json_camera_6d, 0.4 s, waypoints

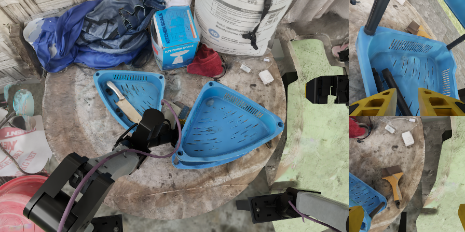R 389 -68 613, -9 -15 98, 99 -6 9, 94. L 54 36 785, 83 -18 54, 56 41 -72, 21. Camera 832, 7 -33 -94
{"right": {"position": [0.389, -0.068, 0.613], "rotation": [-0.044, -0.988, -0.151, 0.995, -0.057, 0.085], "gripper": 0.094}, "left": {"position": [0.054, 0.036, 0.785], "rotation": [0.089, -0.895, -0.436, 0.557, 0.408, -0.723], "gripper": 0.021}}

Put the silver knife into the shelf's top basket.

{"right": {"position": [0.389, -0.068, 0.613], "rotation": [-0.044, -0.988, -0.151, 0.995, -0.057, 0.085], "gripper": 0.094}, "left": {"position": [0.016, 0.009, 0.758], "rotation": [0.083, -0.897, -0.435, 0.559, 0.403, -0.724], "gripper": 0.021}}
